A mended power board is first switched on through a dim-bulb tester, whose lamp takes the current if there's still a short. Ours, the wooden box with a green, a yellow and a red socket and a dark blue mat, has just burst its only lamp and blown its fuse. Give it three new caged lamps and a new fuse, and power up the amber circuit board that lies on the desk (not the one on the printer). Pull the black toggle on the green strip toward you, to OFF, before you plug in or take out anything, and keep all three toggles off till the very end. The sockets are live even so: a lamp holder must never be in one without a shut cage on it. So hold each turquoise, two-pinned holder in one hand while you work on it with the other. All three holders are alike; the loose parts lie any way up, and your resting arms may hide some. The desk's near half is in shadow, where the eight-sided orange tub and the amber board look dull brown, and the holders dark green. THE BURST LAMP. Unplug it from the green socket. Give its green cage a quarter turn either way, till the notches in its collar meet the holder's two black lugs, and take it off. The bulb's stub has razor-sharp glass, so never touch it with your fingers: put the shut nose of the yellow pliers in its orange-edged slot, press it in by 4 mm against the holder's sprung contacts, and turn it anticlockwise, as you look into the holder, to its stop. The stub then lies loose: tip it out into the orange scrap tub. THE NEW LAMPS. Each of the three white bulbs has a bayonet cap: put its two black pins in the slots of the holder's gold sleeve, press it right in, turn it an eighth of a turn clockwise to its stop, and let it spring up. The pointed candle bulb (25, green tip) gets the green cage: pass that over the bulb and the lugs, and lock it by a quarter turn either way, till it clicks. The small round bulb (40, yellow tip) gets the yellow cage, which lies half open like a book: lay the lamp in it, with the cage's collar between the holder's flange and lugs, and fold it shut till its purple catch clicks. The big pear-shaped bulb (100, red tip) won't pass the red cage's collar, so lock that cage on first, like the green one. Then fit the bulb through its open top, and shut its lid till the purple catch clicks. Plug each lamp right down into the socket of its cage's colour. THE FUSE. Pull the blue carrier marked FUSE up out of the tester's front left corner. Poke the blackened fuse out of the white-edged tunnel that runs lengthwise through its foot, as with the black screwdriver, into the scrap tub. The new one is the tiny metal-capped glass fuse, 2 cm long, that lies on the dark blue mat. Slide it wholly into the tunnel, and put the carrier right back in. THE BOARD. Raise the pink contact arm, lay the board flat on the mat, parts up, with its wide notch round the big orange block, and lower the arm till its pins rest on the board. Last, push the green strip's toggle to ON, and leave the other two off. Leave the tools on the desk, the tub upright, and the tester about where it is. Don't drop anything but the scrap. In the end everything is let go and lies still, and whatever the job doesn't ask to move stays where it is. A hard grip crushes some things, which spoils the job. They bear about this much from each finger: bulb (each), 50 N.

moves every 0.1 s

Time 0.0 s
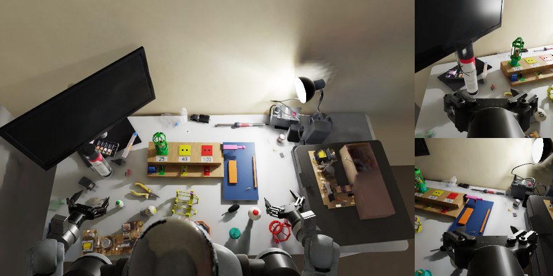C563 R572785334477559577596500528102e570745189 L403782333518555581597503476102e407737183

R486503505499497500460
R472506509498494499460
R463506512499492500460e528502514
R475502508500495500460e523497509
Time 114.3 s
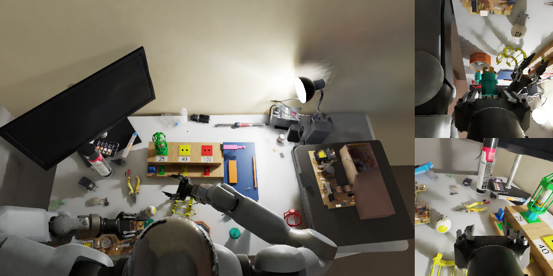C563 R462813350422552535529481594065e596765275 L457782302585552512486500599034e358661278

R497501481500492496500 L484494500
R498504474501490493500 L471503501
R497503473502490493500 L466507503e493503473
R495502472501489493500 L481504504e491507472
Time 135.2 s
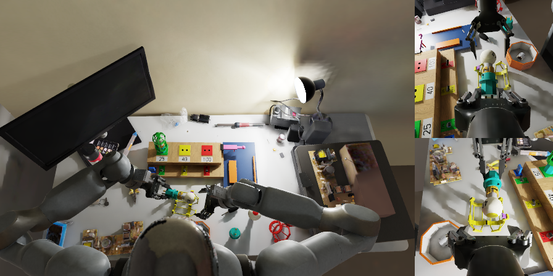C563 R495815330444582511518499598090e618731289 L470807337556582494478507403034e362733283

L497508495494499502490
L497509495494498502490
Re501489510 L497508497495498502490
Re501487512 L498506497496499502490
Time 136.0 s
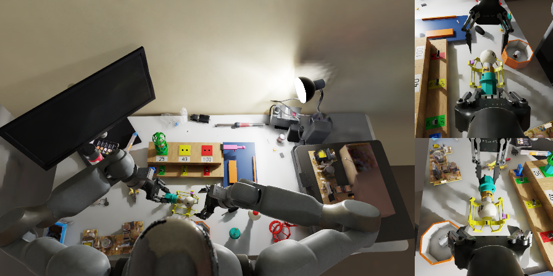C563 R495816330445583511518499598090e618729292 L469811334552584486481495402034e364735286

Re500489509 L499502500
R502501501 L498501500
hold
hold
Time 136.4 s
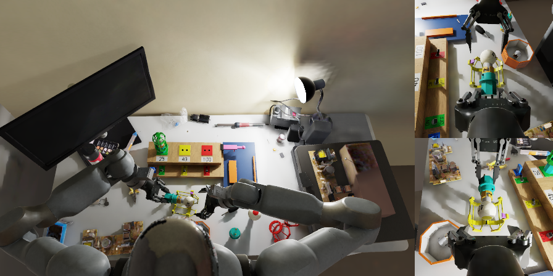C563 R495816330445583511518499598090e618727294 L469812334552584485481494402034e364735286

hold
hold
hold
hold
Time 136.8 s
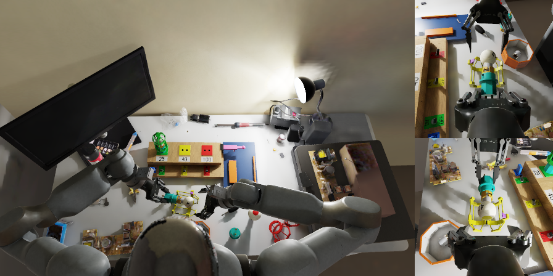C563 R495816330445582511518499598090e618727294 L469812334552584485482494402034e364736286

hold
R500511499 L500510500498500499490
R499522498 L499519499496500498490
R499527496499500501500 L499524498495500499490
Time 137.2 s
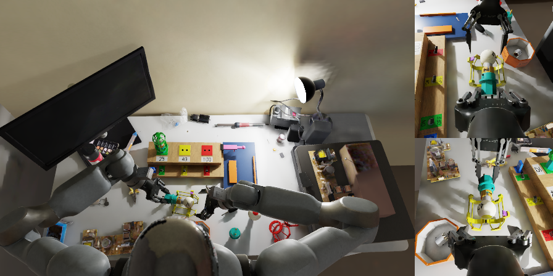C563 R495821330444582511518499598090e618728294 L469816334553583482481491402034e365737286

R499524496 L499522499496499499490
R501519498e495502507 L500519500
R500515498e495500509 L499517500
R500507500499500499493 L501510500
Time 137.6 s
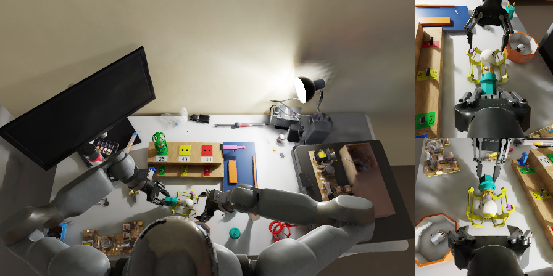C563 R495827329444582511519500598090e616729296 L468823334554582480482489402034e367740286

R500503500499500499493 L501504500
R498500500500500500494
hold
hold
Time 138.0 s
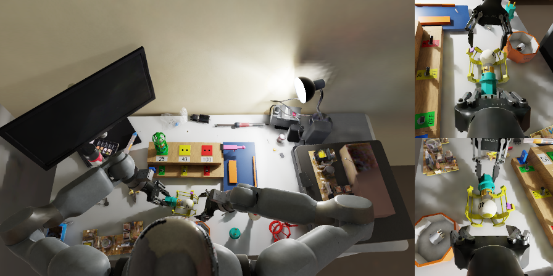C563 R495828330444582511519500598084e616729296 L468824334554582481482489402034e367740286

hold
hold
R500499500500500500483
R500498500500500500483
R501496500500500500480
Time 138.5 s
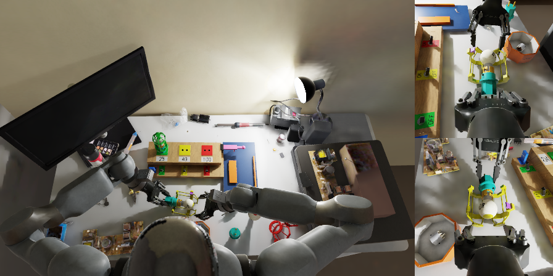C563 R495828329444582510519500598069e616729297 L468824334554582481482489402034e367740286

R501495500500500500488
R501493501500500500484e501490505
R501493501500500500489e501489506
R501493501501499500485
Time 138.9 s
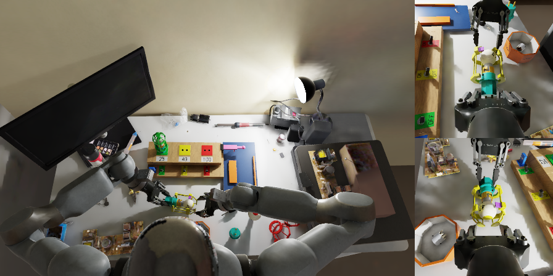C563 R495825330444582510519500598052e616727298 L468824334554582481482489402034e367740286

R501494499500500500489 L500499500
R501496499500500500488
R501497500500500500493 L500498500
R501498501e500491507 L501497500500500502490
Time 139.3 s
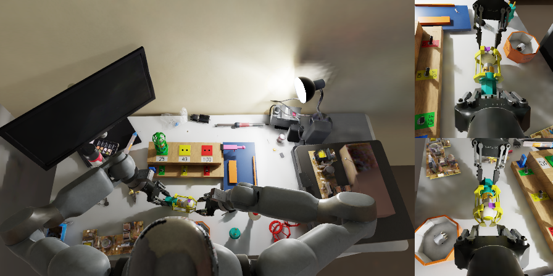C563 R495824329444582510519501598041e617726298 L468824334554582481482489402034e367740286

Re499490508 L502497500501500503490
L505497500501501503490
L505498499
R499499499 L504497500500500501490
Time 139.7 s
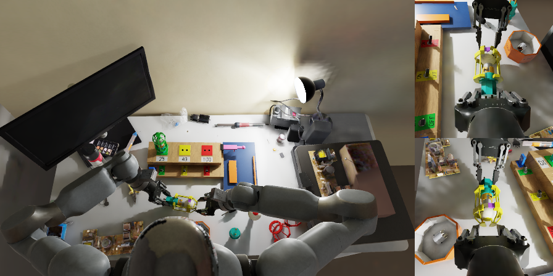C563 R495824330444582510519500598040e616723299 L469824334550584481483489402034e368740288

R499498500 L503498499500500501490
R499497500500500500492e499490508 L503497499
R500496500500500500492e499489509 L503497499
R499497501501499500461 L502498500
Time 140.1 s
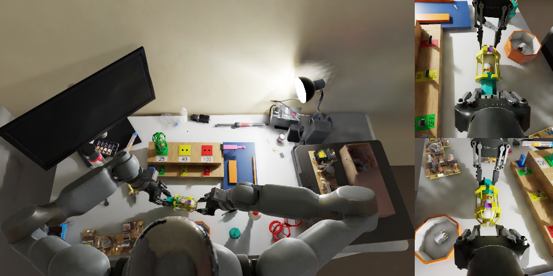C563 R496824329445583510519501598031e616721301 L469823334549585482483489402034e368740288

R499498500501499501464 L502498500
R498499500500500501472 L502498499
R498498500500500501472 L502498500
R498498500500500500472 L502499500
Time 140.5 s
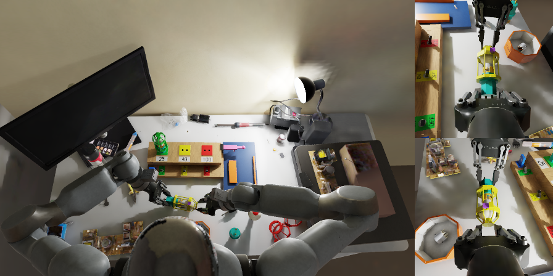C563 R496824329444582510519500598028e616721301 L469823334549585481483489402034e368740288

R498499500 L502499500
R498499500 L502499499
R498499500 L502499499
R498499500 L502499500
R498499500 L502499499e499496503
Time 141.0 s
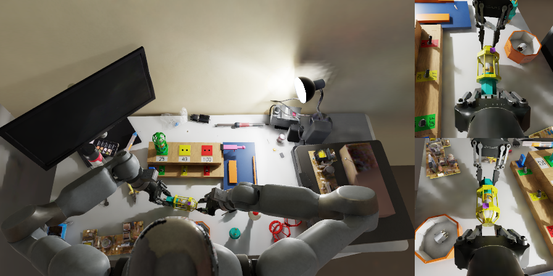C563 R496824329445583510519500598028e616721301 L469823334549585481483489402034e368740288

R498499500 L502499499
R497498500
R497498500
R497499500
R497499500500500501540
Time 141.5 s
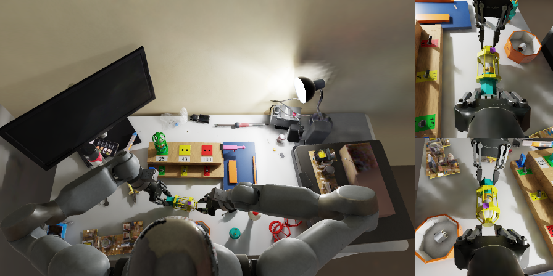C563 R496824329445583510519500598029e616721301 L469823334549585481483489402034e368739289

R497498500500500501540
R498498500500500501540
R501500501500500500538 L497501502
R501501501500500500524 L496502502
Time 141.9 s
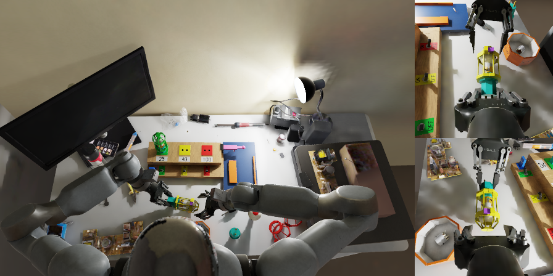C563 R495823329443582510518501598078e616721301 L471822333550584481482489402034e368739289

R501501501500500500514 L497501502
R502501501 L497501502
L498501501
L498501501
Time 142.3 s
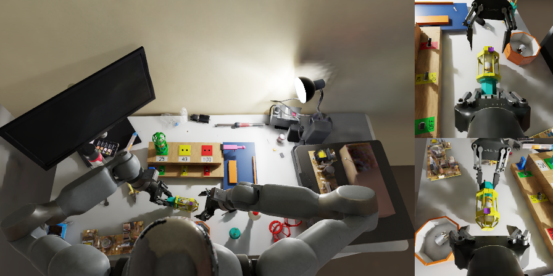C563 R495823329443582510518501598086e616721302 L470823333550584481482489402034e368739289

hold
R495499501 L499497500500500501490
R490498502 L500495500
R487497502 L501494499500501502490
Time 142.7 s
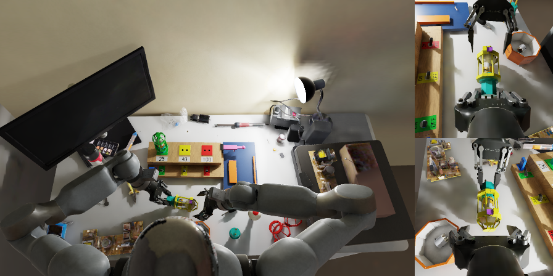C563 R493823330444582510518501598086e615721303 L470822334549585481483489402034e368739289

R492498502 L501496499
R494499501e494495511 L502498499
R494499501e493494513 L503499498
R493499501 L503499498
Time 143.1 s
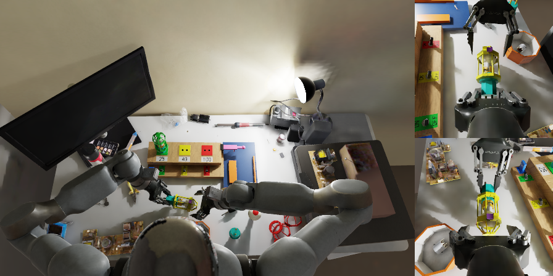C563 R490822330443582510518501598086e613721306 L469821334548586481483489402034e368738290

R493499501 L503499498
R493499501 L503499498
R494499501 L502500498
R496499502501500500460e495494509
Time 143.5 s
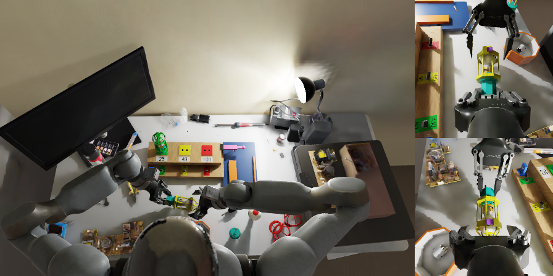C563 R488822331443582510518501598082e611721308 L470821334548586481482488402034e368738290

R498499501500500500460e496494508
R499500500500500499460
R499500499500500500460
R499500499500500500460
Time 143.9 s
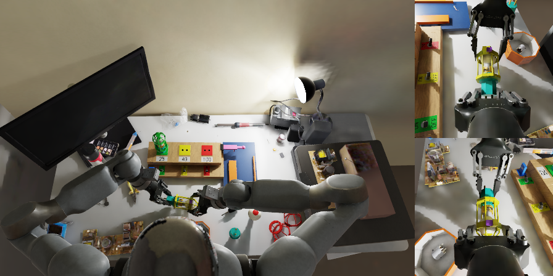C563 R488822331444582510519500598061e611719310 L470821334548586481482488402034e368738290

R500500499500500500460
R500500499
R500500500
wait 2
L500500500500500500526
L500500500500500500526
L500500500501500500523
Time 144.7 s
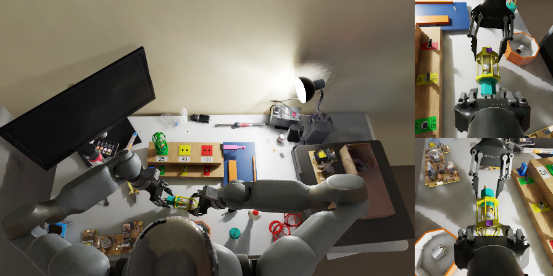C563 R488822331444582510519500598061e611720310 L470821334548586481482488402055e368739290

L499500501501499500507
hold
L497500502
L498500501
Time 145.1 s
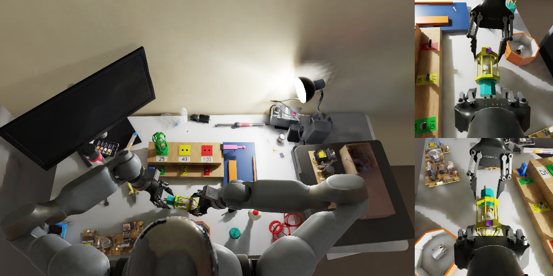C563 R488822331444582510519500598061e611719310 L470821333548586481482489402058e368738290

hold
hold
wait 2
R500490500 L491484504
R500480500 L482467507
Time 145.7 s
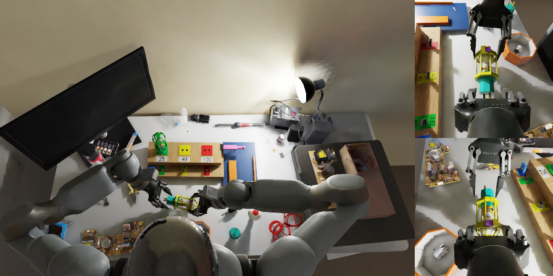C563 R488820331444582510519501598061e611718310 L467817334548586481483488402058e366736289

R498471501 L475457513500499500500
R498469501501499500490 L474457512498498500500
R497474506506494498490e498476511 L472467512495492502500
R497479512510489497490e492471518 L471475513492488503500
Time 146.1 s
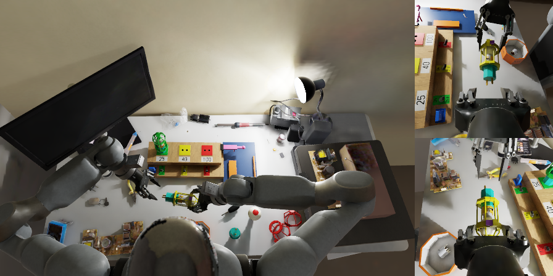C563 R488810332445583512514495599061e612712311 L457802338548585480490482402058e361728288

R498488509508491497490 L480487508493491503500e493481502
R499492509508491496490 L479487510493490503500e493479503
R498493510511488495490 L473486508491487504500
R497493508508492497490e487477516 L479490508494491503500
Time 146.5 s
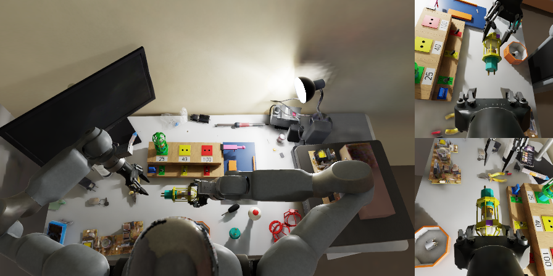C563 R487806337448584515500482598061e608705317 L448797341547585478506472404058e359721288

R498494507507492497490e485473517 L493496505498497500500
R499493512511488495490 Le498488504
R498491516513486494490 Le498485505
R499492515513486493490 L497502500
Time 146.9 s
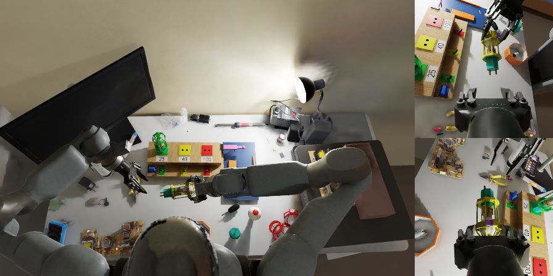C563 R486803342451585520482468593061e603695323 L447796342548585478507471405058e358718289

R499492516513486493490e479469515
R498491516513487494490e478466514
R499491517513486494490 Le498486505
R499492516513486494490 Le498484505
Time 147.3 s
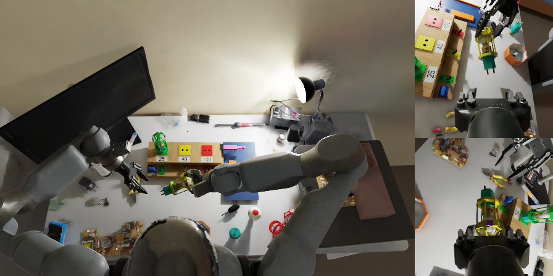C563 R485799348454585526462455580061e595684328 L448796342548585478507471405058e358716290

R499492517513487494490 L497501501
R499492516513487494490
R499492516513486494490e477471506
R499492516512486494490e476470505
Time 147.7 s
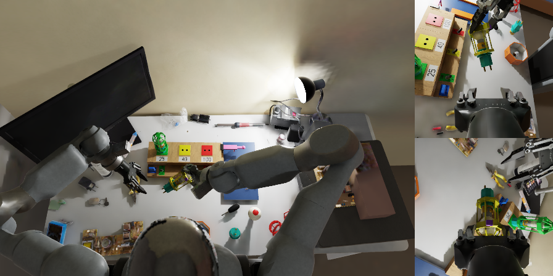C563 R484795354455583532444445562061e588675330 L447796342548585477507471405058e358714290

R500491518513487493490 Le499486504
R500491518513487493490 Le499485504
R499491517513487494490 L498500500
R500492518513487494490
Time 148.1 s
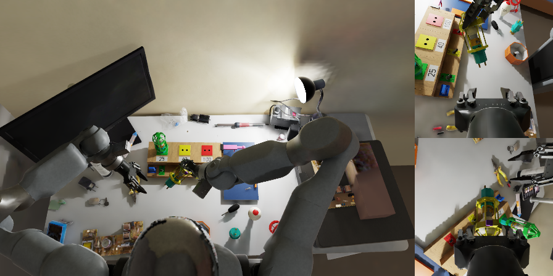C563 R484792360456581539429442539061e580666331 L447796342548585478507471405058e357711291

R500492517513487494490
R499491517513487494490
R499491517513487494490 Le499489504
R499491518513486494490 Le500488504
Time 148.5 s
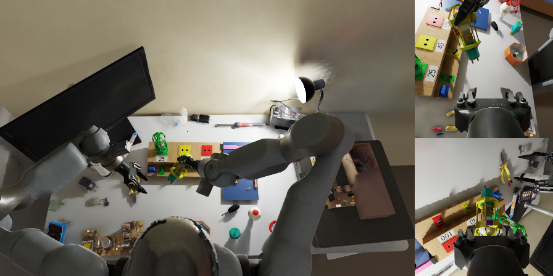C563 R483788366454577544420443517061e575660331 L447796342548585478507471405058e357710291

R500491518513486494490
R500491518514487494490
R500492517513487493490e495495499
R500492517513487493490e500498499
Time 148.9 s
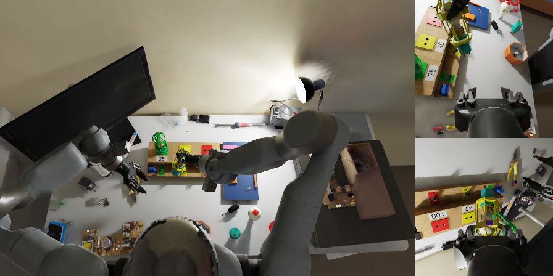C563 R482785372452573548414450489061e569655330 L447796342548585478507471405058e357709292

R499490519513488495490 Le500490503
R500491518513488495490 Le500489504
R500491519513487494490
R500491519513487494490e505501499
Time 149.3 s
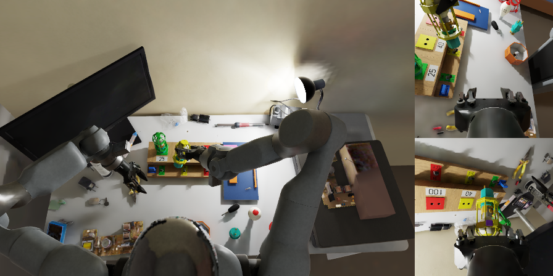C563 R481781379447567551416463461061e566652330 L447796342548585478507471405058e357706292

R500490519514487494490e511505500
R500491519513489495490
R499492517512488494490
R500491518513487494490e506502499 Le500491503
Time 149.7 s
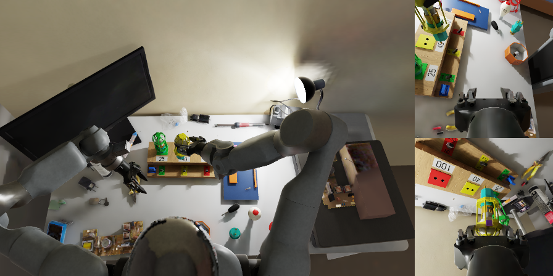C563 R480777385442562553423479440061e567652330 L447796342548585478508471405058e357706293

R500490520514487494490e513506500 Le500490503
R501491520513489495490
R499499516511489495490
R501508515510490495490e506516507
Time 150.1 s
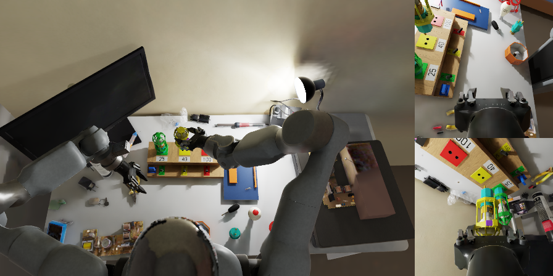C563 R479775391437558552434496425061e568654330 L447796342548585478508471405058e357704293

R502508510506495497490e516519506
R503509506
R499508502 Le501491503
R500510501e510516504 Le501491503
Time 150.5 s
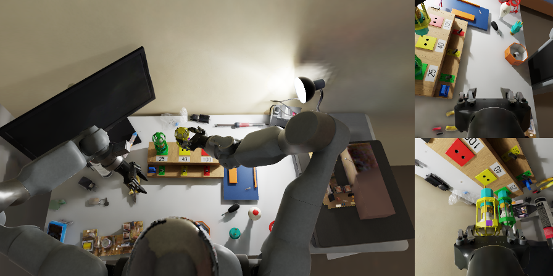C563 R479779392437557552436500423061e572660332 L447796342548585478508471405058e357702294

R500509501e513517503
R501507502
R500506502
R500505503
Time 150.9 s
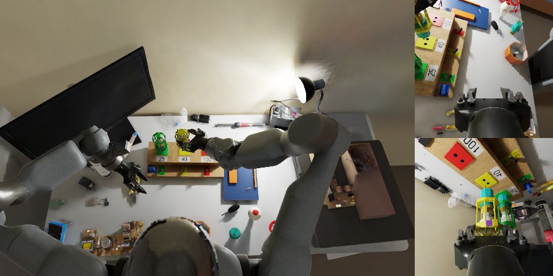C563 R479782392437557552436499423061e575665333 L447796342548585478507471405058e358702294

R500505502e507510502
R500504502e508510501 Le501491503
R501502502 Le501491503
R501500502
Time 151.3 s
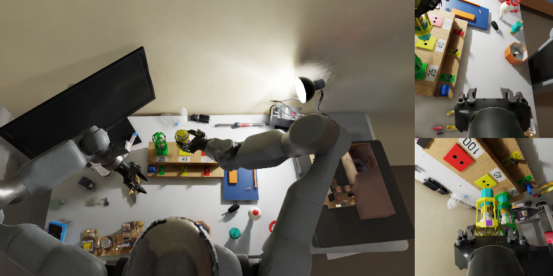C563 R479784392437557552436499423061e576667334 L447796342548585478507471405058e358700295

R501499502
R501500502
hold
hold
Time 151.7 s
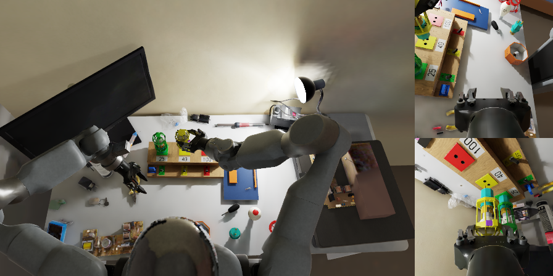C563 R479784393437557553436500423061e576667333 L447796342548585478508471405058e358700295

hold
hold
hold
R501503499501498501490
